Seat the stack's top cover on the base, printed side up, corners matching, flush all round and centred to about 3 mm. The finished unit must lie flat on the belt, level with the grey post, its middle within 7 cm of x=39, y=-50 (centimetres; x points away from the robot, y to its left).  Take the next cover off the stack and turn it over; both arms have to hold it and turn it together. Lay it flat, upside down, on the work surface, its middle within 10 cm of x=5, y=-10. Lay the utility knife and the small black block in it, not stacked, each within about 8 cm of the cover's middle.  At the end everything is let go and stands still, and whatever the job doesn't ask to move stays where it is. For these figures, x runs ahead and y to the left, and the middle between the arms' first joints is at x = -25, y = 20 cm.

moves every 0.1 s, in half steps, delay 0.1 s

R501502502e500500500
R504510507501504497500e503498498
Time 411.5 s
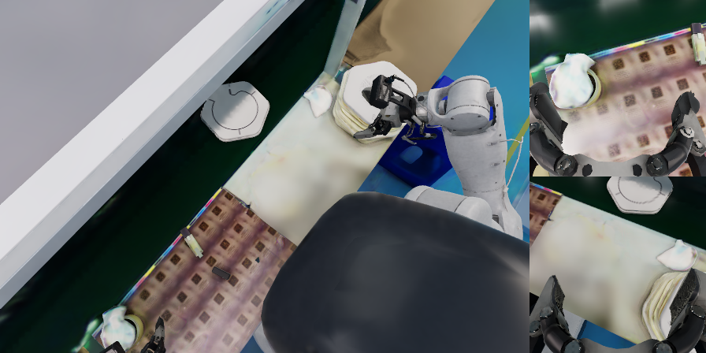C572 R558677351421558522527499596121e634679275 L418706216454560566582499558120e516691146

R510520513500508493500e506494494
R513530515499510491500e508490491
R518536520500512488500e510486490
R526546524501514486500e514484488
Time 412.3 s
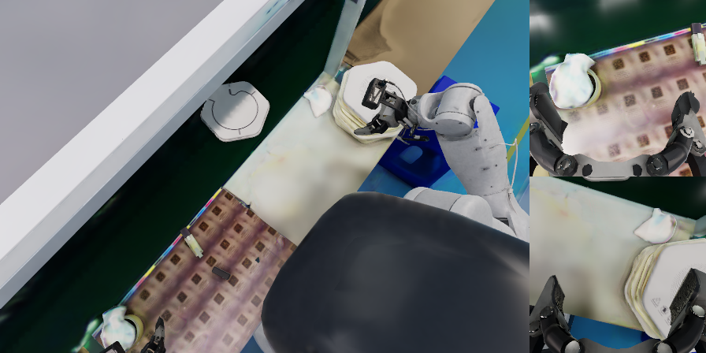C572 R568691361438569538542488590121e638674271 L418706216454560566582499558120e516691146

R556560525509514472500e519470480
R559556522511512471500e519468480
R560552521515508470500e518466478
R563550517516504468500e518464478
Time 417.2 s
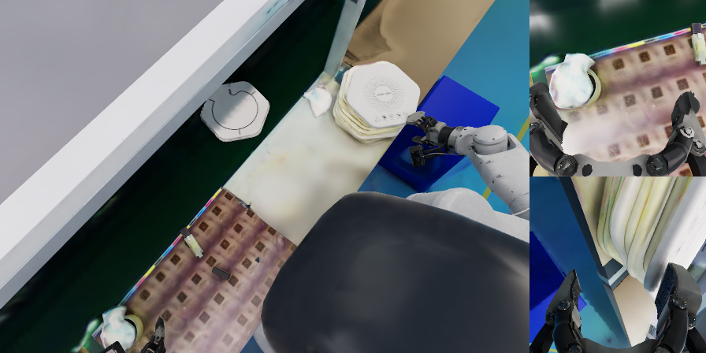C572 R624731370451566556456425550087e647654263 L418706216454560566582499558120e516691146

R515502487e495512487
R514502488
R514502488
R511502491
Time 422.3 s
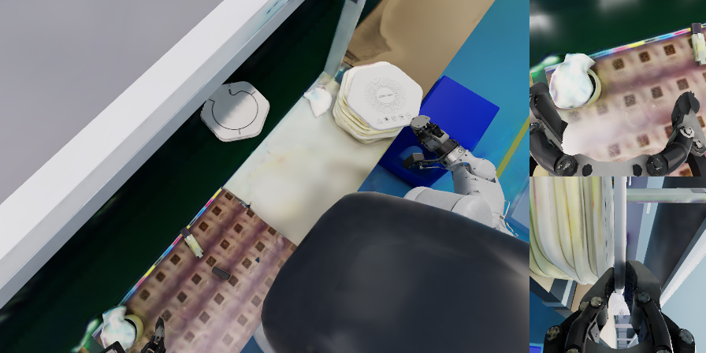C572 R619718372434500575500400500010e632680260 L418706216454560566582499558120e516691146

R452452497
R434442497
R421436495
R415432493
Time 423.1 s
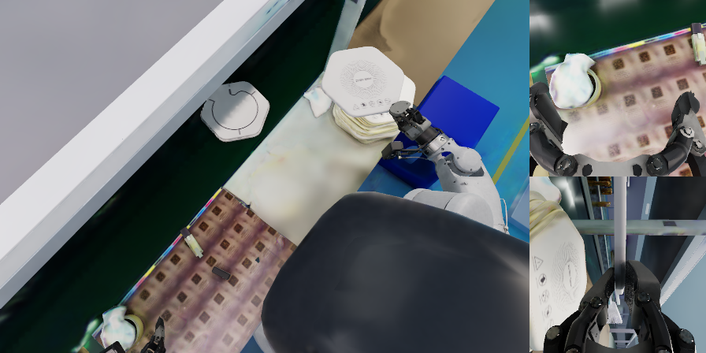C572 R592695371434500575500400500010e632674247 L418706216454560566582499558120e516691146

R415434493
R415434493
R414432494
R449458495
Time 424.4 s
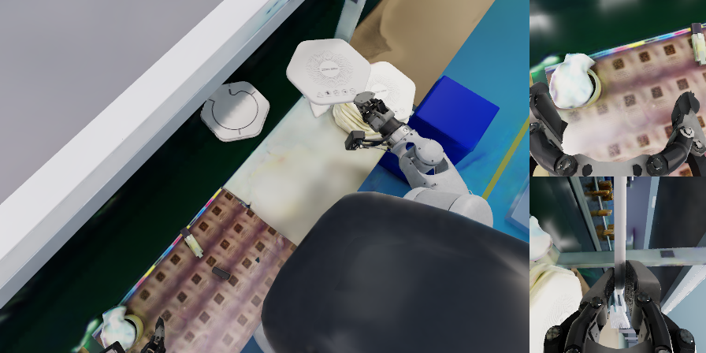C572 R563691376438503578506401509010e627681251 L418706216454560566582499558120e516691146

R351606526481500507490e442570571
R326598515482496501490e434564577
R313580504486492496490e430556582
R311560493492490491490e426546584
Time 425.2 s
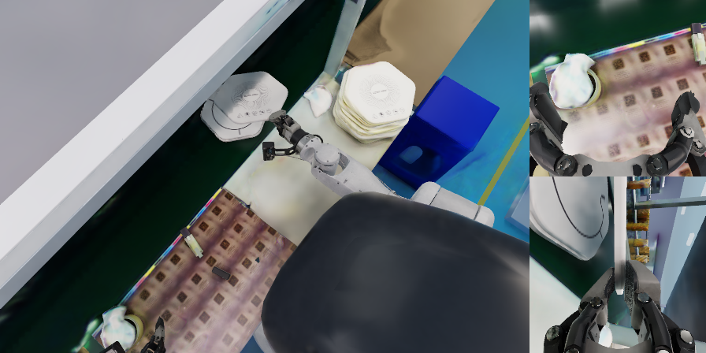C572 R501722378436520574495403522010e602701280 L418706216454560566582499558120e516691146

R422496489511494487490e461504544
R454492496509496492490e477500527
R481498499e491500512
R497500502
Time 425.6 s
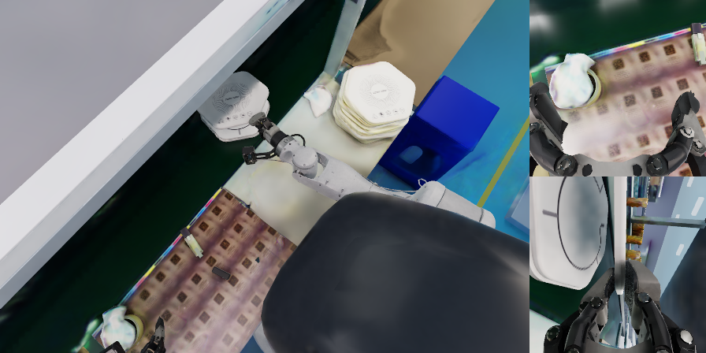C572 R488722376435521573487402516010e596701287 L418706216454560566582499558120e516691146

hold
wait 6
R500506500
R500514500
R499518498
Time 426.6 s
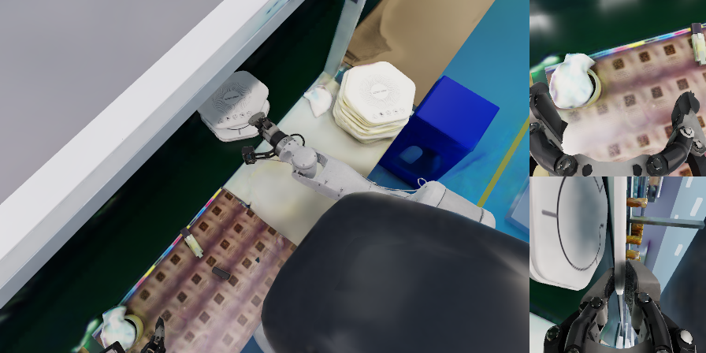C572 R488723376435520573486402515010e595701288 L418706216454560566582499558120e516691146

R499516498e506494515
R498514497e508494518
R500514500
R499512498
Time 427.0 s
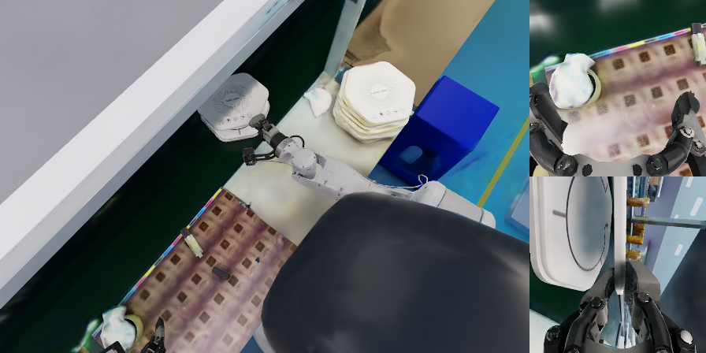C572 R488726376435520573486402515010e596701290 L418706216454560566582499558120e516691146

R499510498
R499510498
R499510498
R498508497e504496511
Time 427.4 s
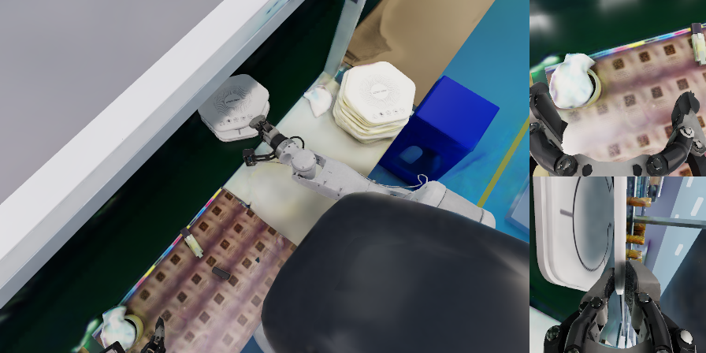C572 R488728376435520573486402515010e596701290 L418706216454560566582499558120e516691146

R498508497e505496513
R499508498
R500508500
R501504497
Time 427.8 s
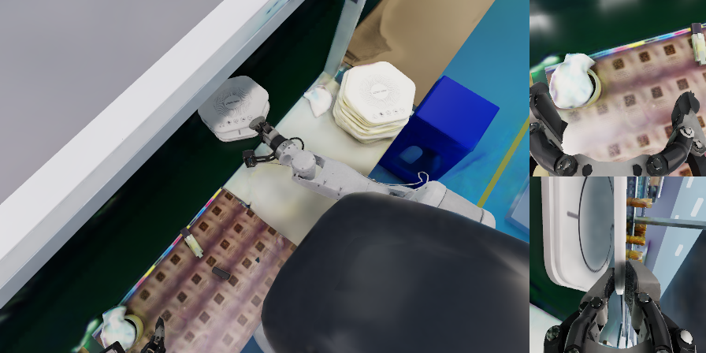C572 R488729376435520573486402515010e597700292 L418706216454560566582499558120e516691146

R504502495
R505502493
R507502492
R506500494
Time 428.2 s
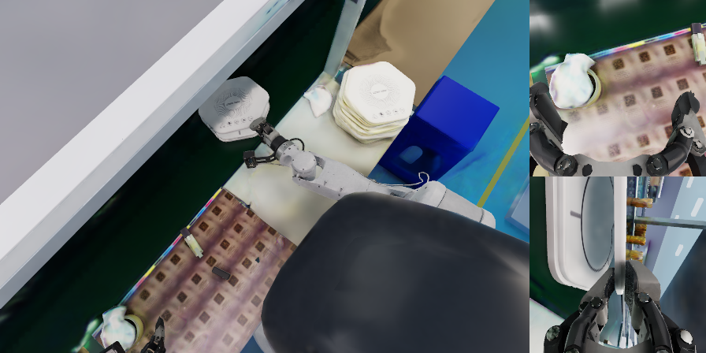C572 R488730375435520573486402515010e597700291 L418706216454560566582499558120e516691146

R504500495
hold
hold
hold
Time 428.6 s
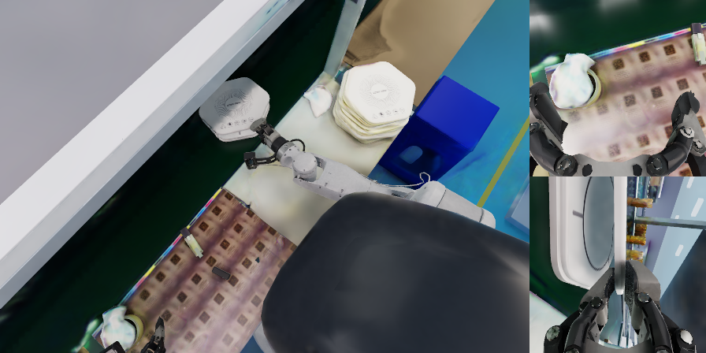C572 R489730374435521573486402515010e598700291 L418706216454560566582499558120e516691146

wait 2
R503512501492500493518
R502526499483500487518
R500516500488500491515
R498514501488500491500
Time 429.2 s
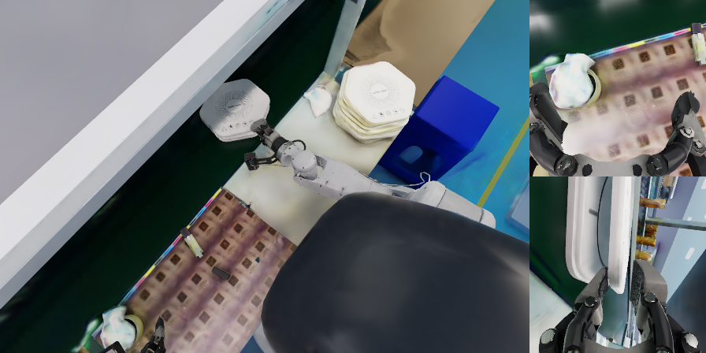C572 R489733374436529571481404522026e598700291 L418706216454560566582499558120e516691146

R501524502484500484500
R499514503490500490500
R506502494496500498500
R515502482496500498500
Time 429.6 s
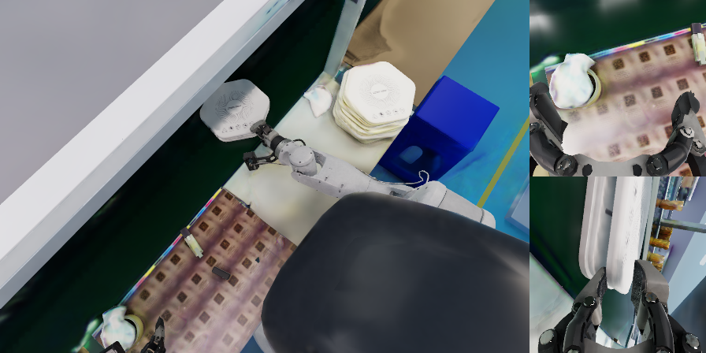C572 R490736374439539569474408529027e597700292 L418706216454560566582499558120e516691146

R521508476
R519508477496500498500
R516508484
R512460489491500492500
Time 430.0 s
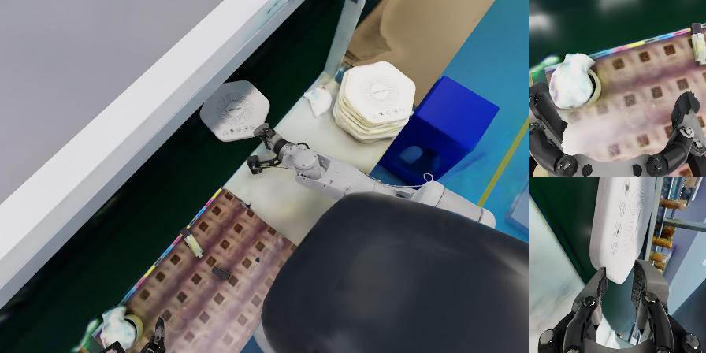C572 R493737370439541568473409531027e600699291 L418706216454560566582499558120e516691146

R510416490485500486500
R501420497493500495500
R497466502
hold
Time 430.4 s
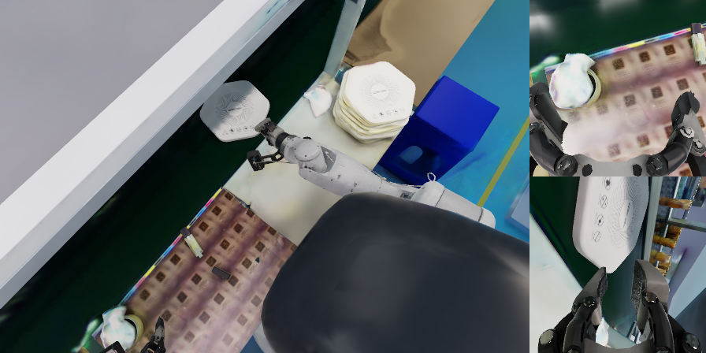C572 R495726369442549565467413537027e601699291 L418706216454560566582499558120e516691146

hold
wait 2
R492506498e495500503
R472518495495500503500e478504510
R440530488490502506500e454508517
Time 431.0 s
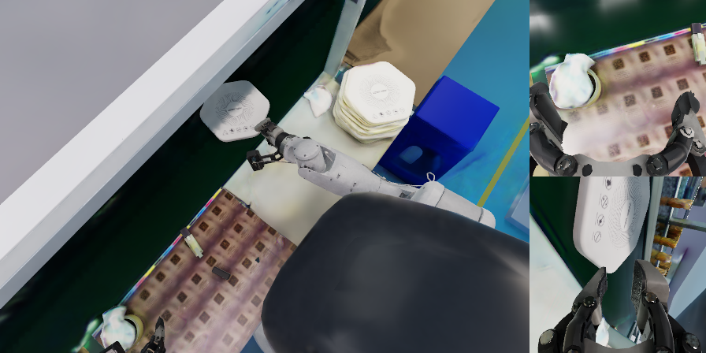C572 R494727369442550565468413538027e599699292 L418706216454560566582499558120e516691146

R413540481485504506500e430510527
R388542474483504507500e412506535
R377540472484506505500e398498540
R373534472487506501500e387488544
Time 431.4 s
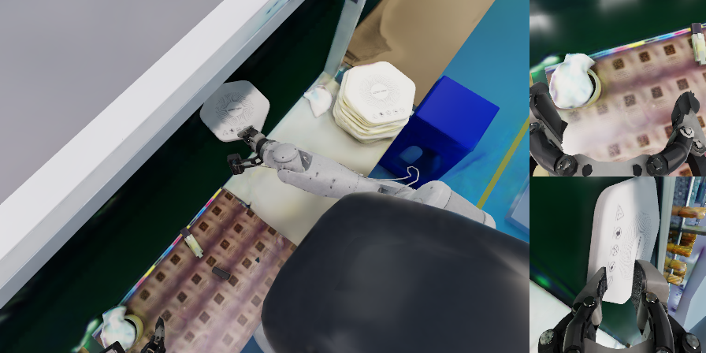C572 R477735365443554562473417549027e586700297 L418706216454560566582499558120e516691146

R378522476491506496500e383476545
R392510489498510492500e384462546
R408496505504512491500e387452544
R429482520509512488500e397446538
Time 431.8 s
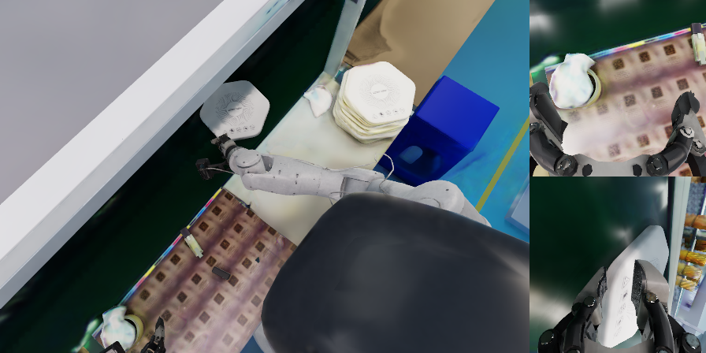C572 R455741362449560562475421556027e564695306 L418706216454560566582499558120e516691146

R451468535512514489500e412444532
R468462541513516490500e429448525
R480464537514514492500e446456518
R488474523509508495500e467472510
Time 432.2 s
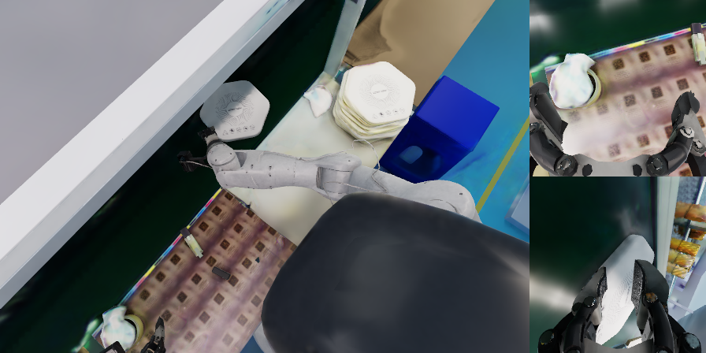C572 R447736368461559571475419553027e548685312 L418706216454560566582499558120e516691146

R493488508e489488504
hold
hold
hold
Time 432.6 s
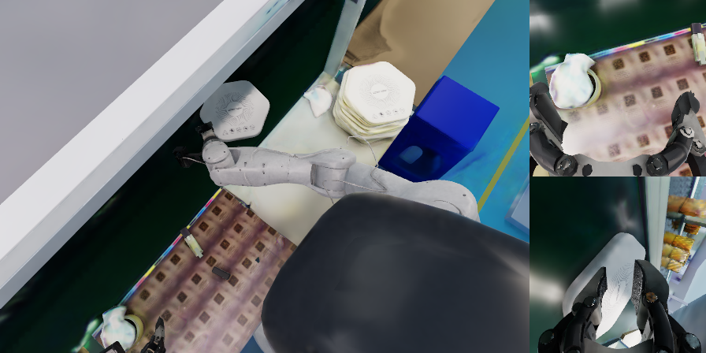C572 R446733371464557574475418552027e544682313 L418706216454560566582499558120e516691146

hold
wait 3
R501512502
R501524502
R501532502
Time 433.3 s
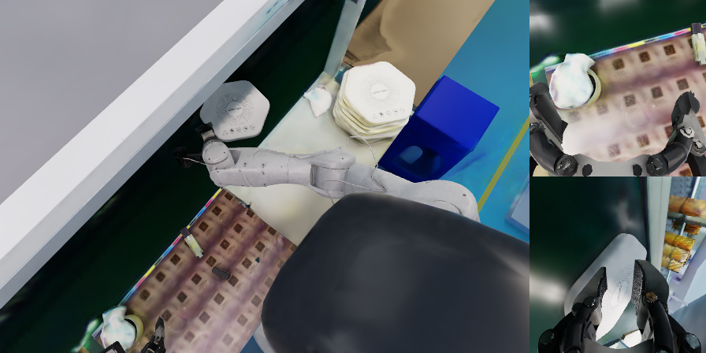C572 R446734371464557574475418552027e544682312 L418706216454560566582499558120e516691146

R501532502
R505532504
R507530508
R506524506
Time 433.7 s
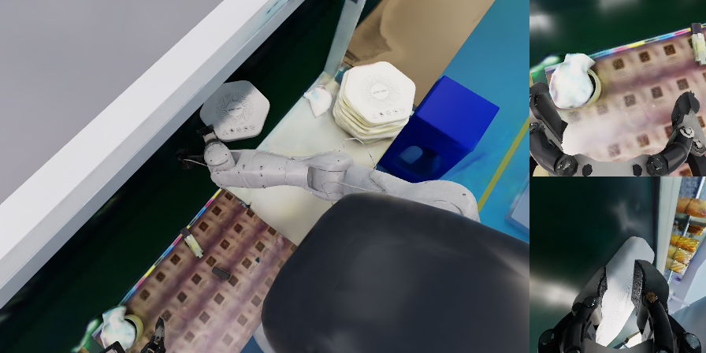C572 R446740372464557574475418552027e543683311 L418706216454560566582499558120e516691146

R511514512
R516508516
R523504524
R523504524
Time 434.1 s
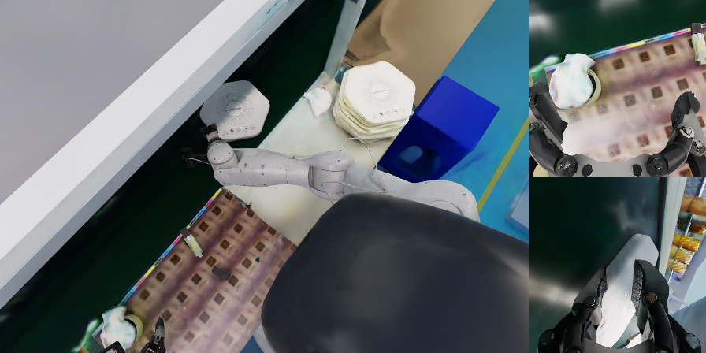C572 R448742374464557574475418551027e544683312 L418706216454560566582499558120e516691146

R522502526
R524504525
R524504525
R524504525
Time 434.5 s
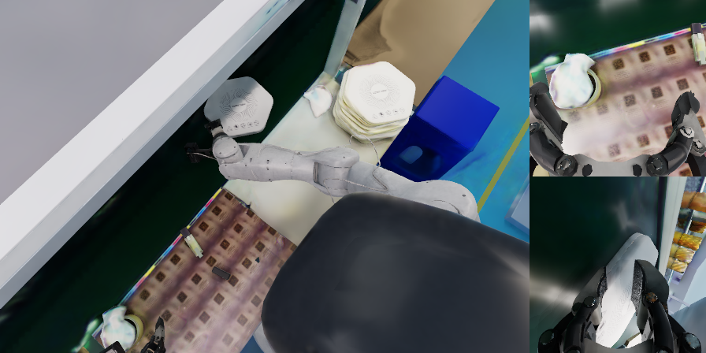C572 R452742379464557574475418551027e547683314 L418706216454560566582499558120e516691146

R524502525
R521502520
R521504520
R523504524
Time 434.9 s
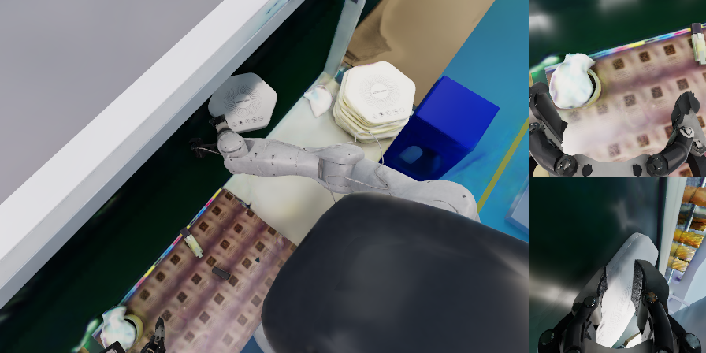C572 R455742383464557574475418551027e550683316 L418706216454560566582499558120e516691146

R525504527
R525502527
R523502524
R524502525
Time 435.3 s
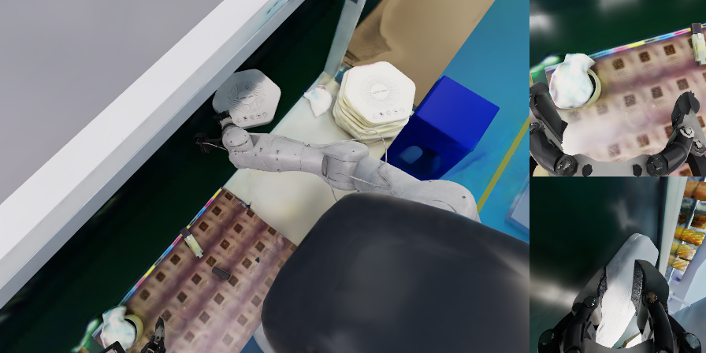C572 R459742388464557574475418551027e553683318 L418706216454560566582499558120e516691146

R524504525
R522504522
R522504522
R523502524
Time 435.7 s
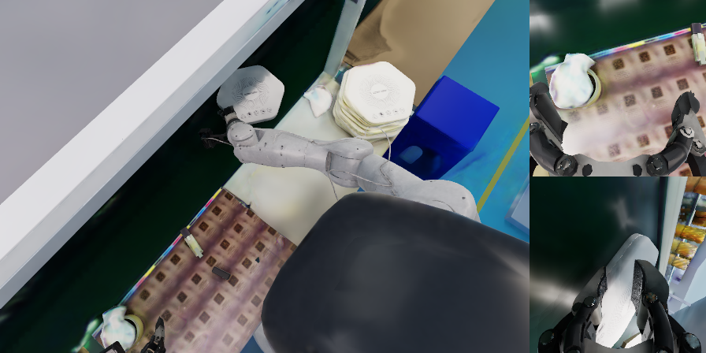C572 R462742392464557574475418551027e556682320 L418706216454560566582499558120e516691146

R524502525
R524502525
R524504525
R527504526
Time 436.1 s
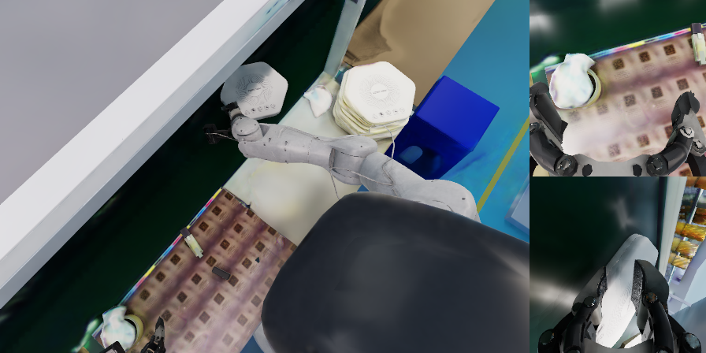C572 R466742396463557574475418551027e558682322 L418706216454560566582499558120e516691146

R527504526
R523504524
R523504524
R524502525
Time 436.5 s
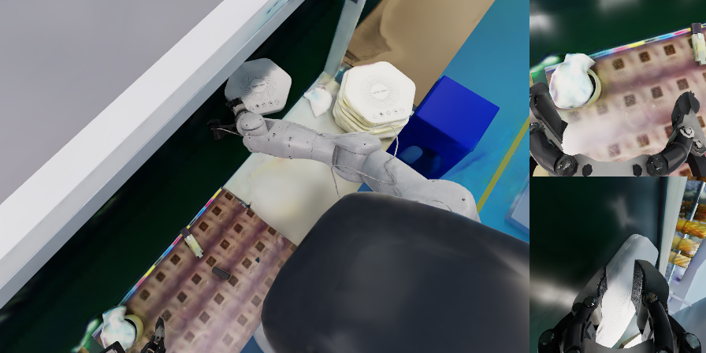C572 R469742401463557573475418551027e560681323 L418706216454560566582499558120e516691146

R528502528
R526502529
R525502527
R525500527
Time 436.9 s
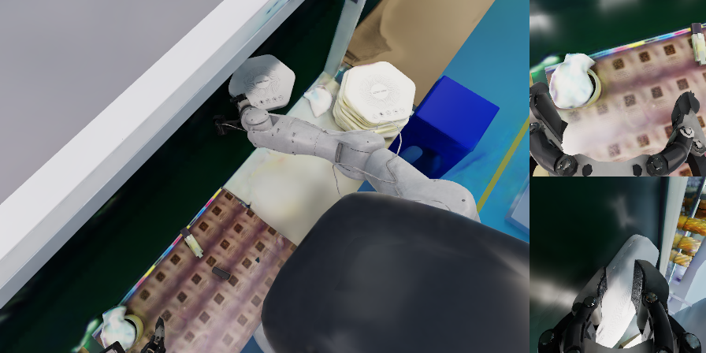C572 R473743405463557573475418551027e562680325 L418706216454560566582499558120e516691146

R526498529
R522498526
R522500526
R522500526
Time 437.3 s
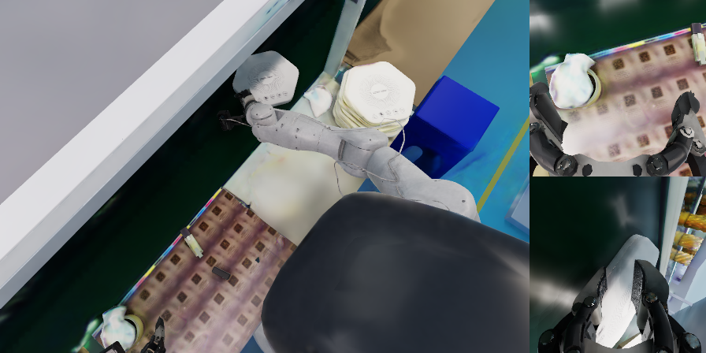C572 R477743409463557573475418551027e564679326 L418706216454560566582499558120e516691146

R526500529
R526498529
R525498527
R525498527
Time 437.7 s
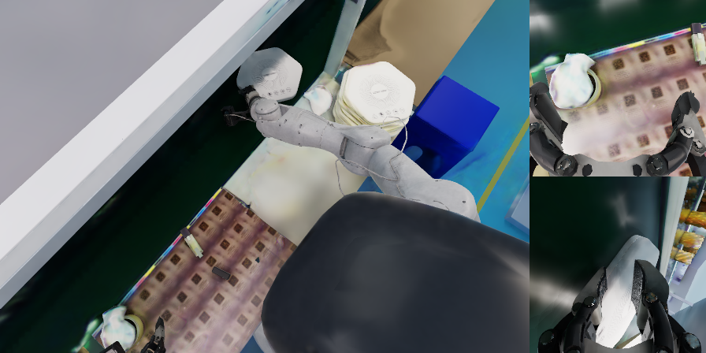C572 R481743414463557573475418551027e565679327 L418706216454560566582499558120e516691146

R526500529
R522500526
R524498525
R522498526
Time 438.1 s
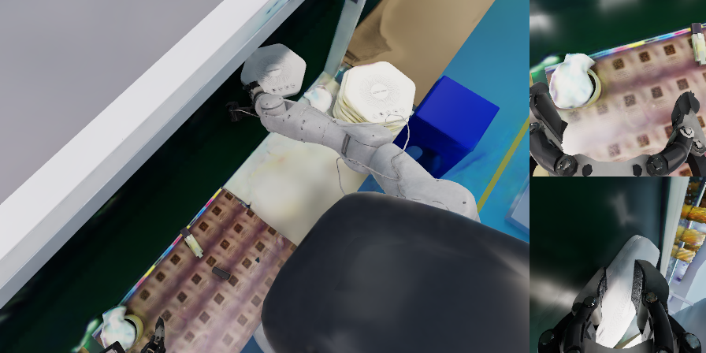C572 R484743418463557573475418552027e566678328 L418706216454560566582499558120e516691146

R526498529
R526498529
R525498527
R523498528
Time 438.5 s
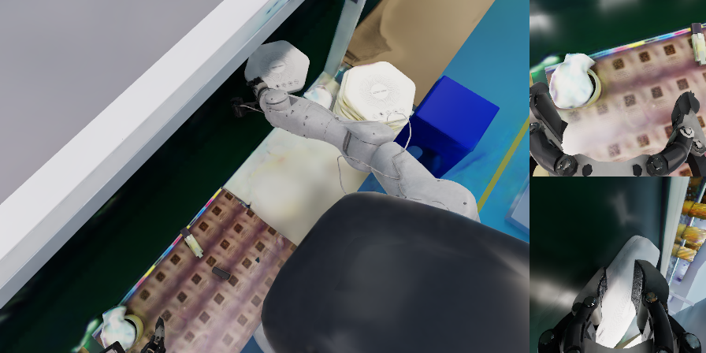C572 R488743423463557573475418552027e566676329 L418706216454560566582499558120e516691146

R524498530
R522498526
R523498524
R523498524
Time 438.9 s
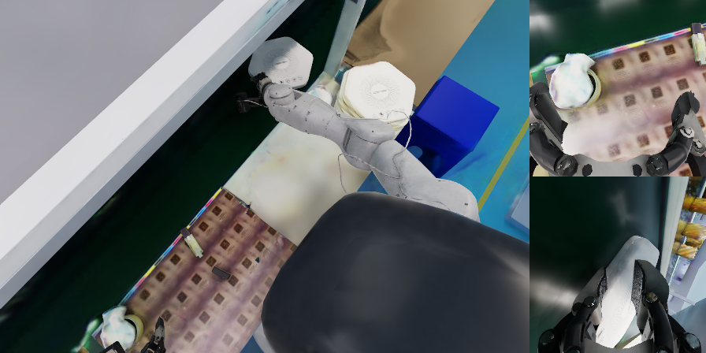C572 R491743427463557573475418552027e566675330 L418706216454560566582499558120e516691146

R527498526
R526500529
R526500529
R524498525
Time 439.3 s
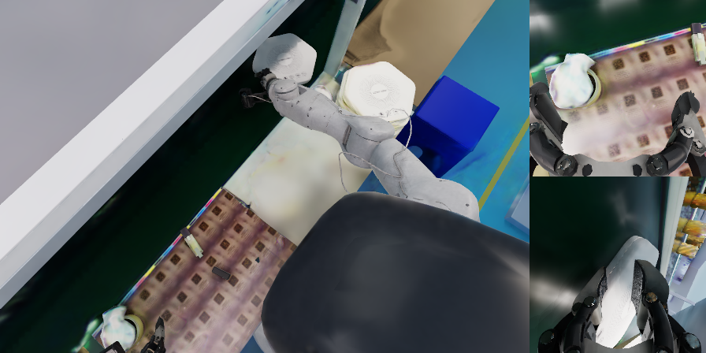C572 R496743432464557573475418552027e565674331 L418706216454560566582499558120e516691146

R520498523
R519500521
R512484500
R504468479
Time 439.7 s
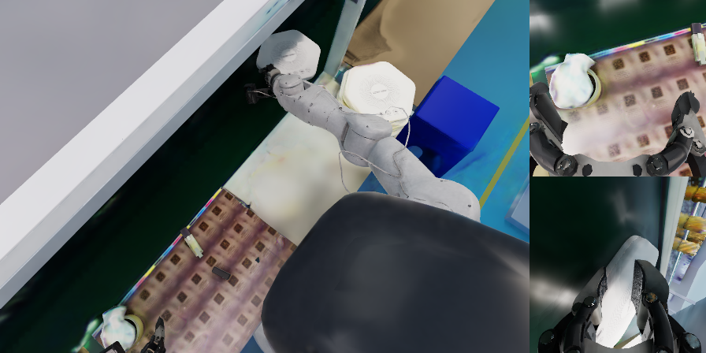C572 R499742436464557574475418552027e566672331 L418706216454560566582499558120e516691146

R512448456
R526438441
R534430434
R533428430
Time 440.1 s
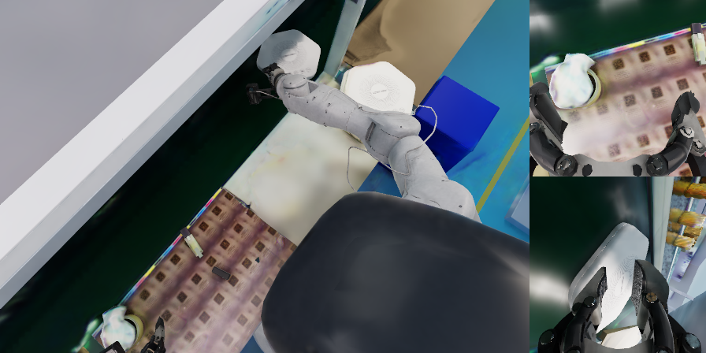C572 R503731427465557574476418552027e583672333 L418706216454560566582499558120e516691146

R536426431
R536426431
R536426431
R534426432
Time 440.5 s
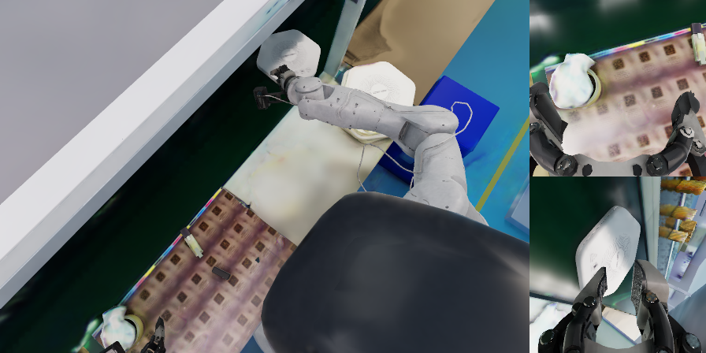C572 R510717414465558574476418552027e601665333 L418706216454560566582499558120e516691146

R535424433
R537424432
R537424432
R534424432
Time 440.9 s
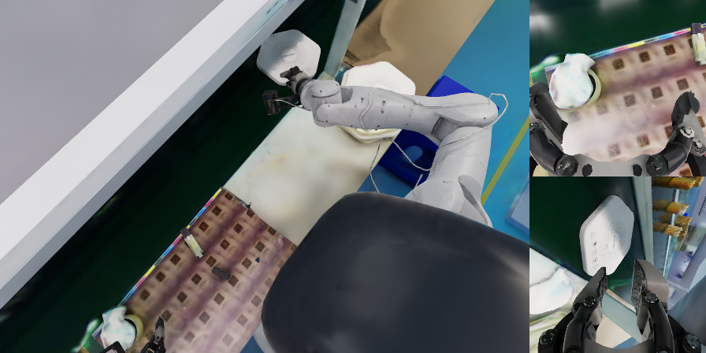C572 R518702400464558574476418552027e614652333 L418706216454560566582499558120e516691146

R520454458
R506484487
hold
hold
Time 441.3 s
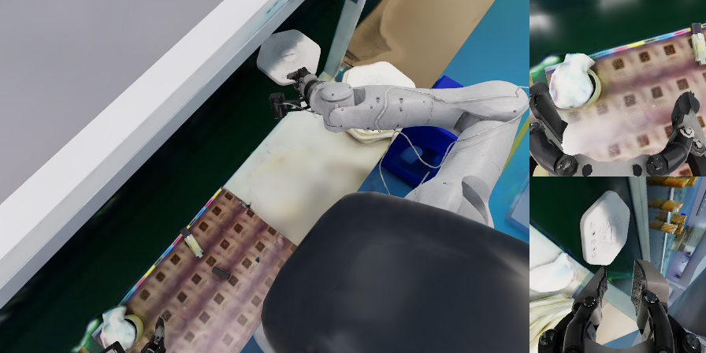C572 R521694394464557574475418552027e619641332 L418706216454560566582499558120e516691146

hold
R494500497500498500500e500500500
R477498492500492504500e498508501
R455494487500486512500e496522500
R440494479500482516500e495534499
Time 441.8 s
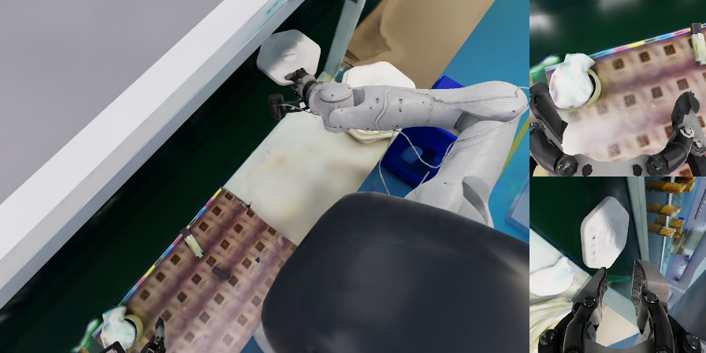C572 R518693393460556572475417550027e618643332 L418706216454560566582499558120e516691146

R431496473499480519500e491546496
R426492471500478523500e492556491
R428488472497476527500e495564484
R441488474498478529500e499568475
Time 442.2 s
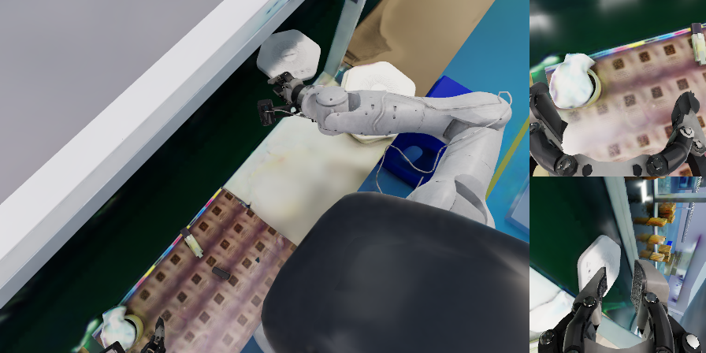C572 R503691387441548564480414547027e617652330 L418706216454560566582499558120e516691146

R462488483499482531500e507572464
R483494491500486528500e511576452
R515502505501492525500e518574439
R544510516500496521500e526568425
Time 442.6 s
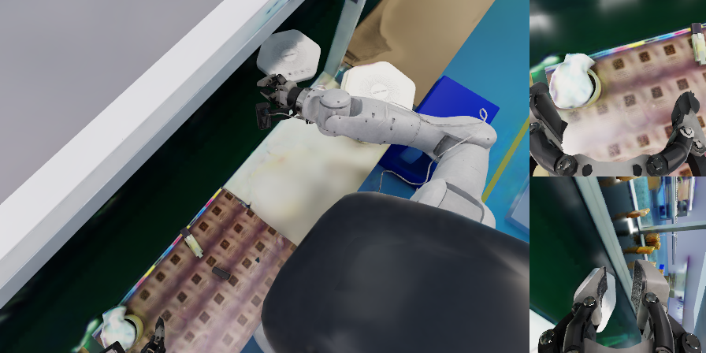C572 R496688384424533555493410544027e619666322 L418706216454560566582499558120e516691146

R578526527502500515500e533560414
R611538535505506509500e538550402
R643554535504512500500e543536394
R670566531502514492500e546520388
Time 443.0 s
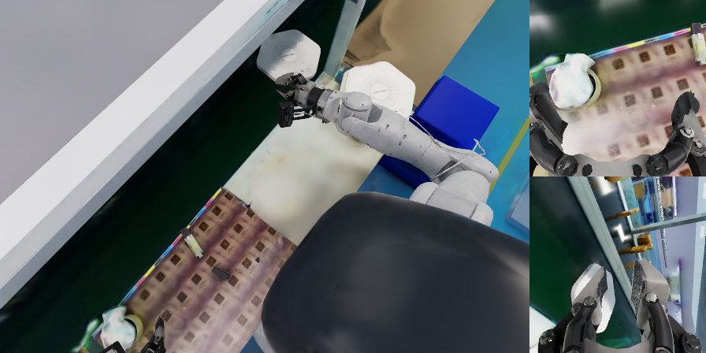C572 R511692388420524556501409540027e625677305 L418706216454560566582499558120e516691146

R692572521501514486500e547506385
R711574510500516479500e544492384
R724572495498518473500e541478386
R726562480495518468500e536468391
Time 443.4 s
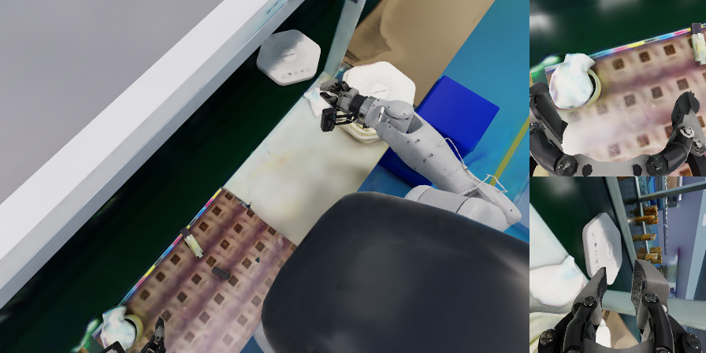C572 R549705391428531562495408539027e633678283 L418706216454560566582499558120e516691146

R721550467494516466500e530460400
R711534457494516466500e524456410
R693524451493514467500e518454420
R665512451493512472500e513456435
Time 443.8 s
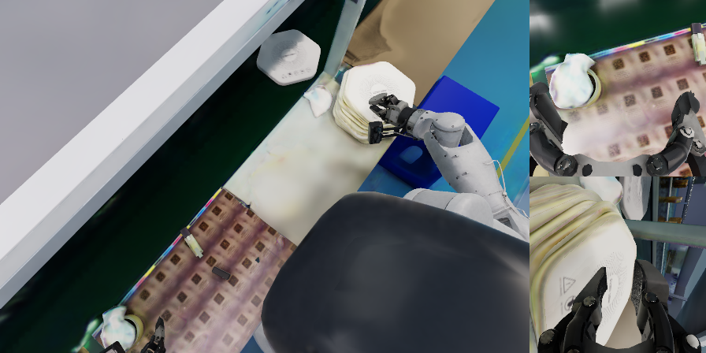C572 R590714384443548567478413543027e639671264 L418706216454560566582499558120e516691146

R636504456493510476500e509462448
R599500464493508483500e504472463
R560498477497504490500e503482477
R526498489e501492490
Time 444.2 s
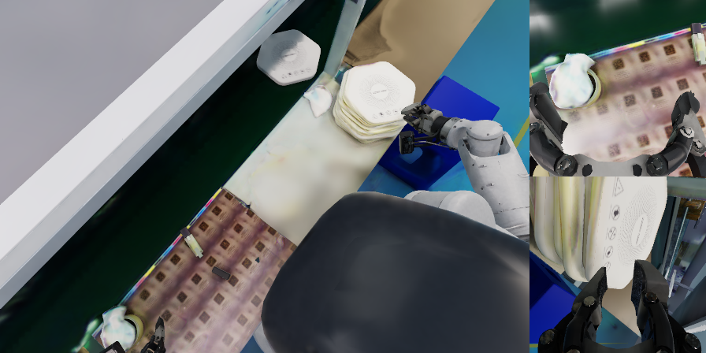C572 R614715376454558568469418548027e641664255 L418706216454560566582499558120e516691146

R510500497
R504500500
hold
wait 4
R507512500496496498540
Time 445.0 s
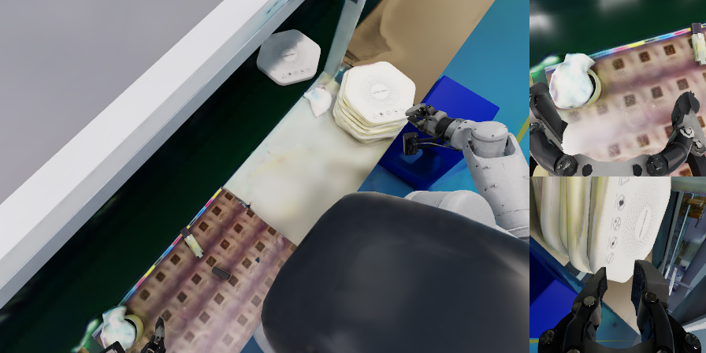C572 R616714375455558568468419548027e641663254 L418706216454560566582499558120e516691146

R511522503494490497540
R513526506494488494540
R513528506494486494527
R506518503495492496515
